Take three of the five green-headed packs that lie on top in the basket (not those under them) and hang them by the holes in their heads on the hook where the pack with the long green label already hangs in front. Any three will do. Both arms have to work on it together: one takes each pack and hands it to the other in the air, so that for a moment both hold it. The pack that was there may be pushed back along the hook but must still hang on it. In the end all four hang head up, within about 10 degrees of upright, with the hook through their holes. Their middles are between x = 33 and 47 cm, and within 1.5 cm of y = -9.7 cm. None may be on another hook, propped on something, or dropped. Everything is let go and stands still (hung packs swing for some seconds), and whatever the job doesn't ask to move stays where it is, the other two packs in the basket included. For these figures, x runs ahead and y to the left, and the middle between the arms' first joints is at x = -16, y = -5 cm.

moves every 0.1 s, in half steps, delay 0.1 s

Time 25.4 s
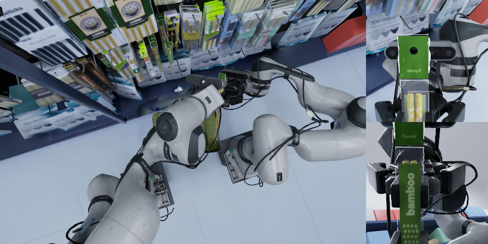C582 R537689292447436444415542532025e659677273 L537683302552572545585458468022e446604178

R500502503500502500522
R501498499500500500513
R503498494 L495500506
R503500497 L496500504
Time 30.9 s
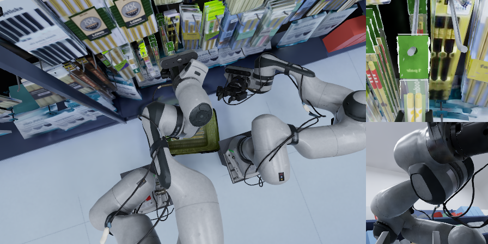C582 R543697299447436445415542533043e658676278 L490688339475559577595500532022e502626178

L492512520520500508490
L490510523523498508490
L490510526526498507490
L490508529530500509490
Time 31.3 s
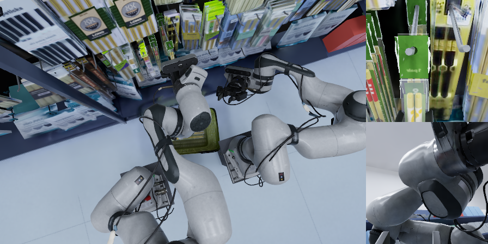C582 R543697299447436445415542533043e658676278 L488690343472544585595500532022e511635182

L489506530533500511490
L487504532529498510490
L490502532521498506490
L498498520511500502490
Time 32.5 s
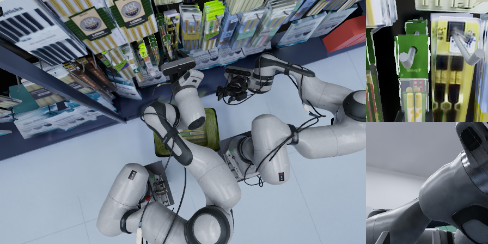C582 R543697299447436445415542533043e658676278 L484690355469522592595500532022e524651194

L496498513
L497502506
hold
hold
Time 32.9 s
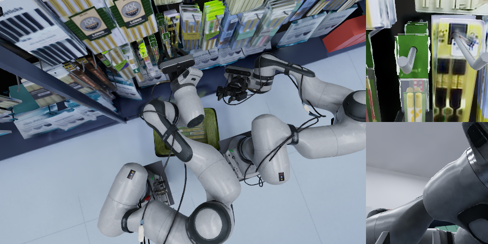C582 R543697299447436445415542533043e658676278 L484690356469521593595500532022e524652196

hold
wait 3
R496504499501498499486 L500500500500500500515
R493510496503498497486 L500500500500500500515
R477534487511498488489 L500500500500500500515
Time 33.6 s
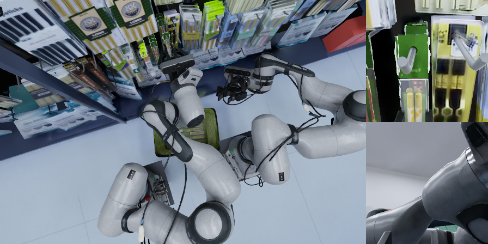C582 R541698298446438443416543533029e657675279 L484690356469521593595500532033e524652196

R467554480516498482500 L500500500500500500507
R465556479518498481500
R465552479518498484500 L501500499
R465556479518498481500
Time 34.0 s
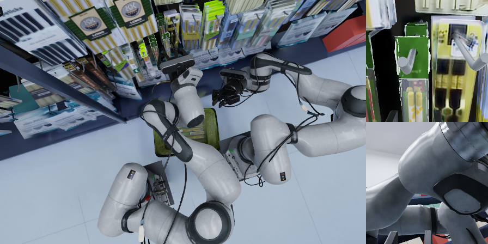C582 R535709295440451437421549537029e655673283 L484690356469521593595500532037e524652196

R467552480516498482500
R465552479516498482500e481476529 L501500493
R464556480518496481500e479474532 L504500487496500499500
R465556479518496481500 L505500483
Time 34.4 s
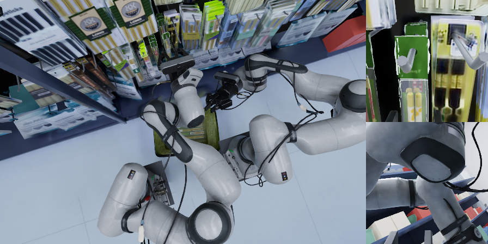C582 R527722290435470430428556542029e652669288 L484690354469522592595500532037e523649192

R464554480519498482500 L512496460486500495500
R464556480518498481500 L520496440478500491500
R468552482516498482500 L524496430476500491500
R465552482516498482500 L514492429476504494506
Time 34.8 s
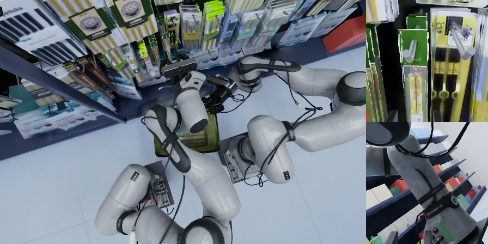C582 R520732286434485427434559547029e648666293 L488690344470534589595499532037e516642183

R462558482518498481500 L503488435476506494506
R465554479518498481500 L502486439474506493506
R467554480516498482500 L486478447476512497500
R465556482516498480500 L471468454479516499500
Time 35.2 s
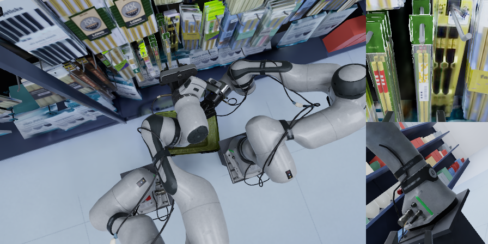C582 R512744282434505425443561555029e642663301 L487685331477550584597502526043e498628169

R465554482515498481500e462484538 L462470462479518497500
R464554480518498481500 L464470462479520497500
R464558480518498481500 L467466462480520498500
R465554482516498482500 L464470462480518498500
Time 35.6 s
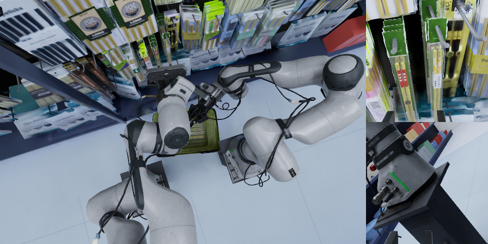C582 R505756278437523426450561561029e633660309 L479679324489562578599503512043e479620162

R465556482515498481500 L463468463480520498500
R465558484516498480500 L462464462480520498500
R467556480518498481500 L463466463480520498500
R465556482518498481500 L463466463480520498500
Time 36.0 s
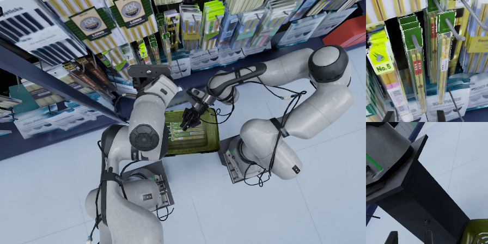C582 R498768274443540429457560568029e620659317 L472671317500572569600502497043e465619155

R467558483519498479500 L462466465480518498500
R468556484518498481500 L462466465482518499500
R468556484519498479500 L475476477487512499500
R470558489519500479500 L487490488492506500500
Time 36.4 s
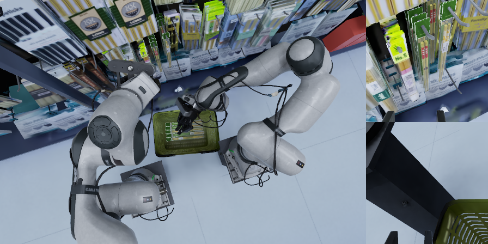C582 R492779271451557434464555575029e600656324 L466665311508579561599500487043e458620152

R474562493524500476500 L488496492494506500500
R474564490526500475500 L487492491494506500500
R480564492529502472500 L491494495
R483564498529502472500
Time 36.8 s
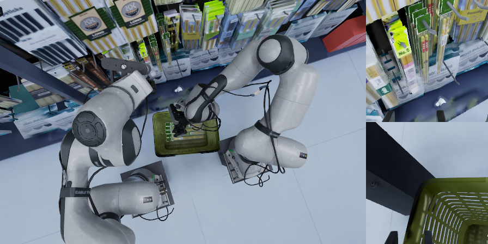C582 R488790269461574445472547584029e577652324 L464664309510580558599499483043e457620151

R493560505530502473500
R499556507530502476500 L497502500
R508552512532504477500 L497502500
R513548515531504475500
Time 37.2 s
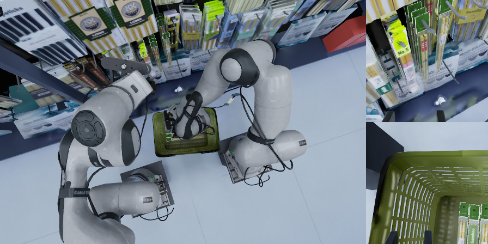C582 R488802270475590464481532593029e547646313 L465664309510581558599500484043e457620151

R516546518531504475500
R515544516533504476500
R518556513532504477500
R520566513527504479500
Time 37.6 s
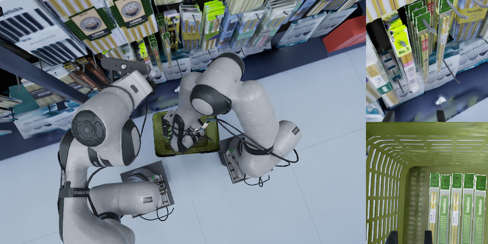C582 R492812274492599489487510599029e521647291 L464664309510581558599500484043e457620151

R513574509519504485500
R513578507514502491500
R513572507510502493500
R509570502507502495500
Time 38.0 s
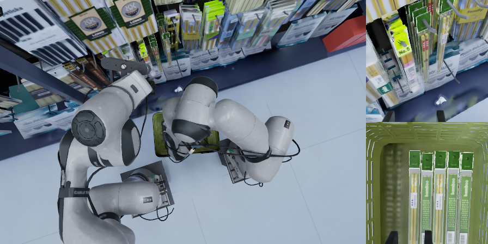C582 R495826275499600499488501599029e509658279 L464664309510581558599500484043e457620151

R504570496
R505570494
R508574500e487572502
R503572497e490570496
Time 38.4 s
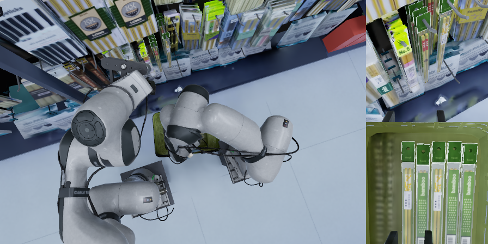C582 R496838275499600500488500599029e506670278 L464664309510581558599500484043e457620151

R507570493
R505572491
R501574493
R507572495
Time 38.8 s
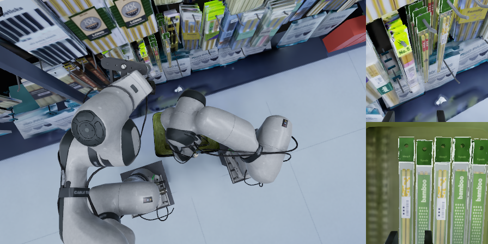C582 R497854274500600500488500599029e505685277 L464664309510581558599500484043e457620151

R505562494
R504548496
R503538494
R504534496
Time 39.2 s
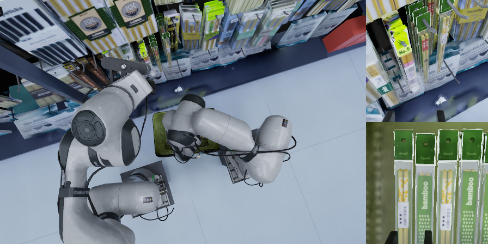C582 R498862273499600500488500599029e505693277 L464664309510581558599500484043e457620151

R504528496
R504524496
R504522496
R504520496
